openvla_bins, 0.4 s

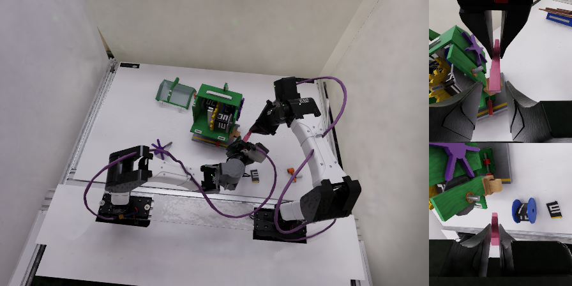R 145 -54 823, -32 4 95, 77 59 24, 10. L 107 -8 816, 44 -78 45, 79 58 22, 36. Camera 922, 2 -47 -88

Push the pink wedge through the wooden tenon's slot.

128 129 128 127 128 127 0 128 127 128 127 127 129 106
